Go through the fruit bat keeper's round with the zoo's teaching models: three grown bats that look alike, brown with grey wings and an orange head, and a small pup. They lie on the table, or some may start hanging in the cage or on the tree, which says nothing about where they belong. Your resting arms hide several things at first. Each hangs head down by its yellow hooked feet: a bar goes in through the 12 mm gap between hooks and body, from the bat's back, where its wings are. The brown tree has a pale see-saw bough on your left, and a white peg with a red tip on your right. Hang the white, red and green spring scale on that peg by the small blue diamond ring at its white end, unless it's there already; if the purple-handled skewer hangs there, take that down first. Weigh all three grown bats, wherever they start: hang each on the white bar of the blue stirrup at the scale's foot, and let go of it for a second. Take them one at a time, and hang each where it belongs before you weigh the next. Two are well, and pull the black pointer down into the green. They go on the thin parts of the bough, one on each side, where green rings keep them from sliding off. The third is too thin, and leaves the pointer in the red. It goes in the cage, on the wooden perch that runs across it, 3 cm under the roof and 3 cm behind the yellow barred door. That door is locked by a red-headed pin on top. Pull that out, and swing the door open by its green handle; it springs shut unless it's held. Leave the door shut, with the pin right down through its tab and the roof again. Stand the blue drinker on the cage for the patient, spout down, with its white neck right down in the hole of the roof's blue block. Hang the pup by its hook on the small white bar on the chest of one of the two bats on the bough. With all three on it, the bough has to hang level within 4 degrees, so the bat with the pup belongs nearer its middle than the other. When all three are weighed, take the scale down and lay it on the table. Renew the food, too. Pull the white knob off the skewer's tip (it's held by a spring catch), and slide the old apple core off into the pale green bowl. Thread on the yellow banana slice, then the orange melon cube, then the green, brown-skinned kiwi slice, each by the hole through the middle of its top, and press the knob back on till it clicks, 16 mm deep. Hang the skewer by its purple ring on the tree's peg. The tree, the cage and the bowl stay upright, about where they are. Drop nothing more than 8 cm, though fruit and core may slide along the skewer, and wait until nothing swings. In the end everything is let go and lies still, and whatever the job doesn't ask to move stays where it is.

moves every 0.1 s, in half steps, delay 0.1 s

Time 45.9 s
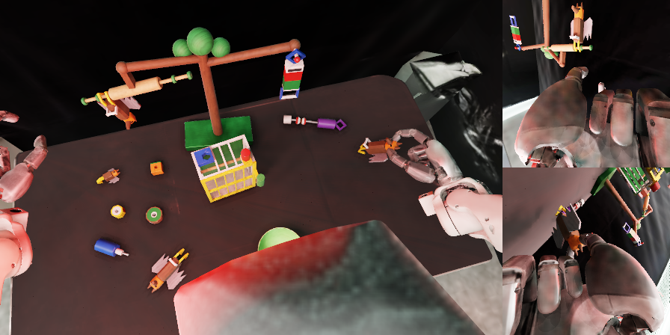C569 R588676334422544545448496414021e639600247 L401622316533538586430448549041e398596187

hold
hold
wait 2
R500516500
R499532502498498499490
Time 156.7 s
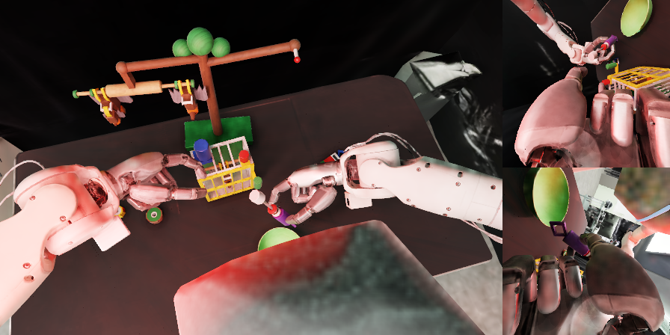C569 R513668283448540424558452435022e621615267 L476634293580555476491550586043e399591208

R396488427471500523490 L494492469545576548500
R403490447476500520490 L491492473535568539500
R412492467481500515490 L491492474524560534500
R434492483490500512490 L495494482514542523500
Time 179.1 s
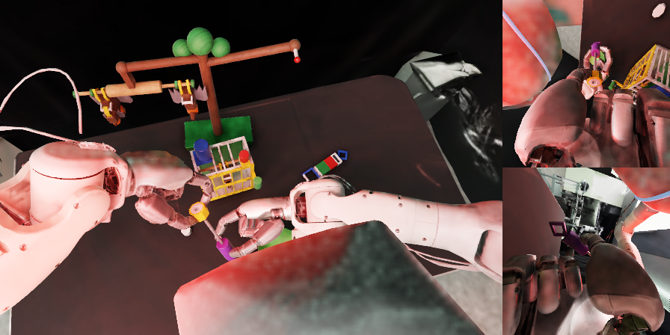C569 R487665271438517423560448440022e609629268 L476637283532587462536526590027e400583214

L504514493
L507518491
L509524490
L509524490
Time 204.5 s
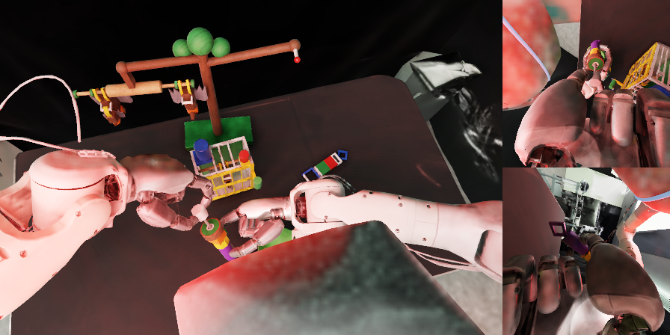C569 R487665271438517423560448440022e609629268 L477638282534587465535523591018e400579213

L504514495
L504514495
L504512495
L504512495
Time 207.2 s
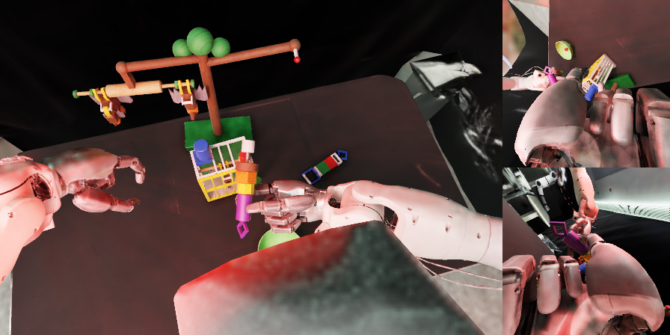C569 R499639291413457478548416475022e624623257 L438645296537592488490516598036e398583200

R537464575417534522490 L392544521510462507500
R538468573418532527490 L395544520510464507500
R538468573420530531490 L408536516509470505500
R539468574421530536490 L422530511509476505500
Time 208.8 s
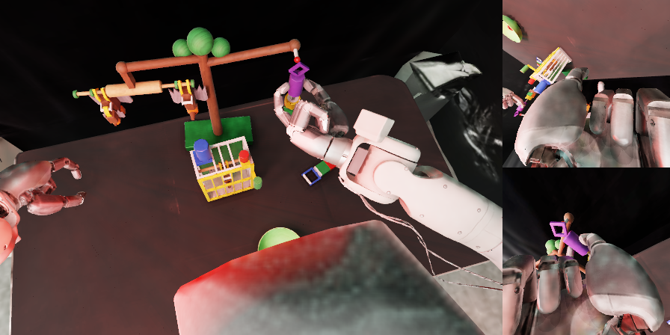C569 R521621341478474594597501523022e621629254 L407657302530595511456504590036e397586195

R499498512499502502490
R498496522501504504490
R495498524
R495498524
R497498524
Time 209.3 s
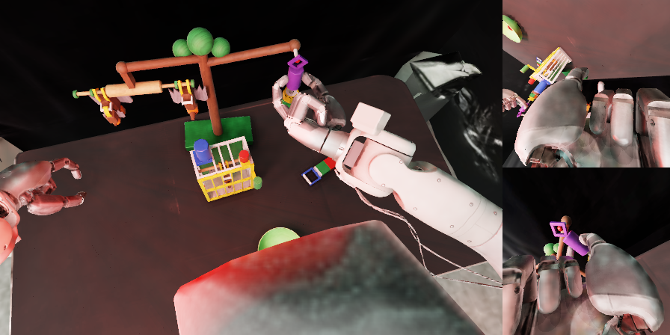C569 R521621345480474594598503521022e619630256 L407657302530595511456504590036e397586195

R497498524
R498504514
R499510504
R500508500
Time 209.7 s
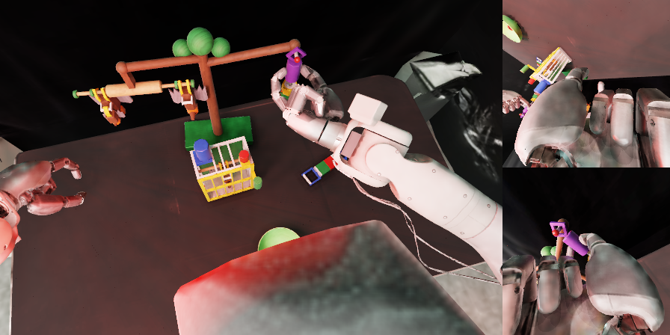C569 R520622348480473594598503522022e617631257 L407657302530595511456504590036e397586195

hold
hold
hold
R500500500500500500531
R500500500500500500531
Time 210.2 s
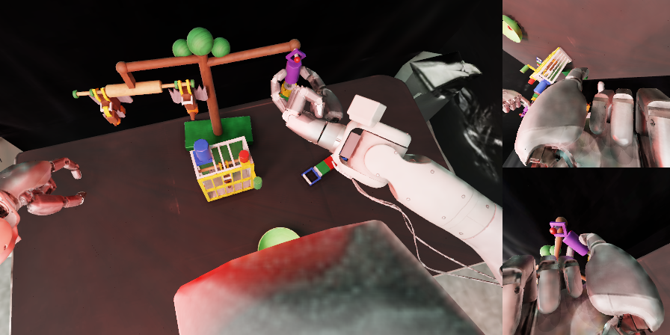C569 R520622348480473594598503522024e617631257 L407657302530595511456504590036e397586195

R500500500500500500523
hold
hold
hold
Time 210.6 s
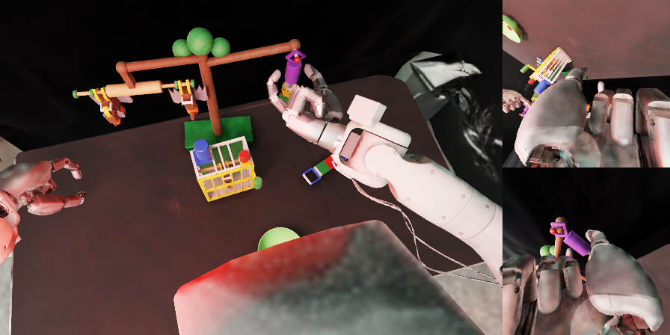C569 R520622348480473594598503522047e618631256 L407657302530595511456504590036e397586195

hold
R503506482
R508510463
R511514455
R511516453
R524512459
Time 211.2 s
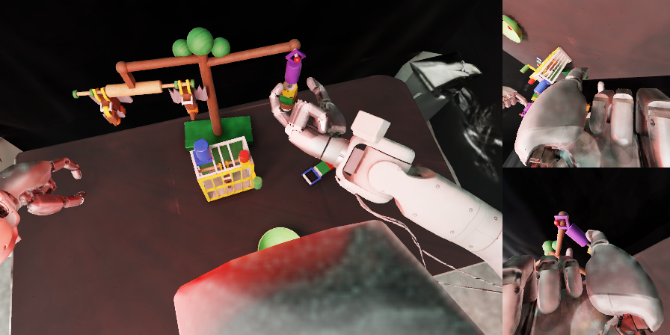C569 R522624339480473594598503522048e623628252 L407657302530595511456504590036e397586195

R538506469
R555504466
R570502459
R554504470
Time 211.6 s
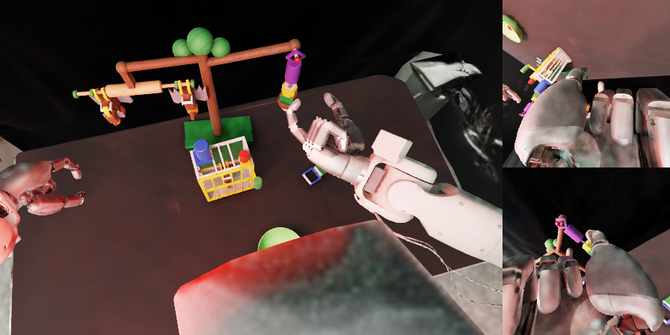C569 R533624331480473594598503522048e631620246 L407657302530595511456504590036e397586195

R535506481
R517504490
R505502497
hold
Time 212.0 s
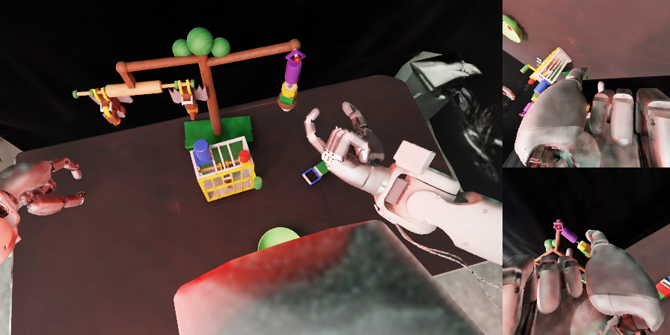C569 R538625329480473594598503522048e637611244 L407657302530595511456504590036e397586195

hold
hold
hold
hold
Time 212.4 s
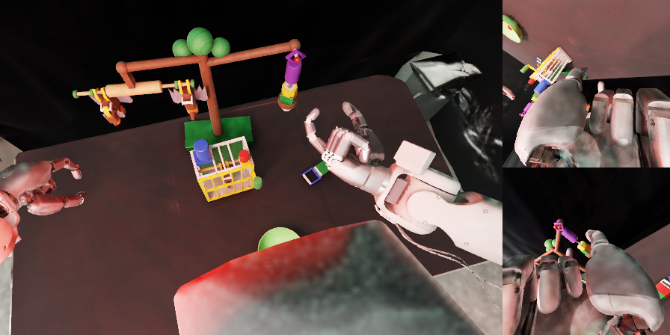C569 R538625329480473594598503522048e637611244 L407657302530595511456504590036e397586195

hold
hold
hold
hold
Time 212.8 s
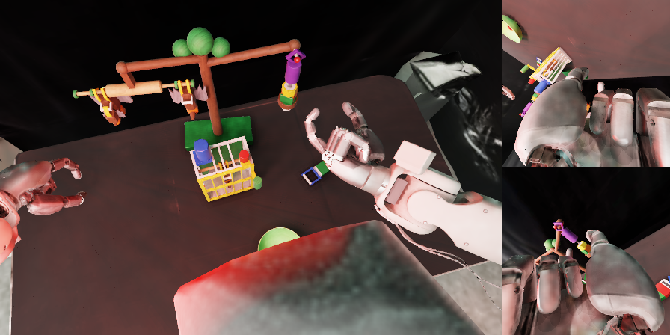C569 R538625329480473594598503522048e637611244 L407657302530595511456504590036e397586195

hold
hold
hold
hold
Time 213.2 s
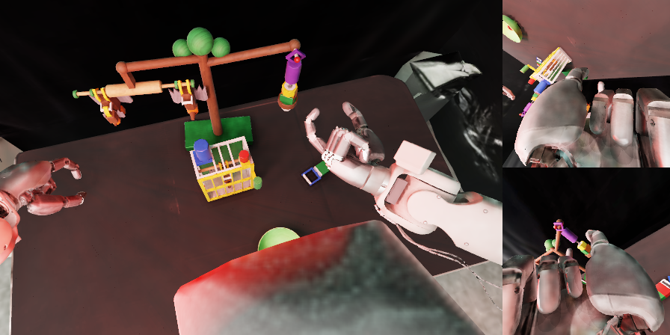C569 R538625329480473594598503522048e637611244 L407657302530595511456504590036e397586195

hold
hold
hold
hold
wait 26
done
